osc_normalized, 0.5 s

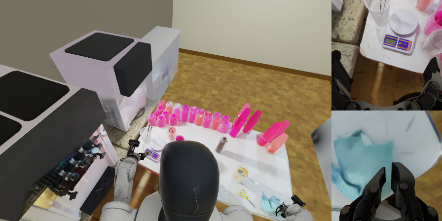R 155 -767 29, 26 -25 -93, -82 -56 -8, 9. L 455 247 271, 80 -12 -59, -16 -99 -1, 121. Camera -77 49 1285, 68 1 -73, 3 -100 1

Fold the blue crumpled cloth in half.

[0.061, 0.091, 0.110, -0.283, -0.037, 0.228, 1.00, 0.000, 0.000, 0.000, 0.000, 0.000, 0.000, -1.00]
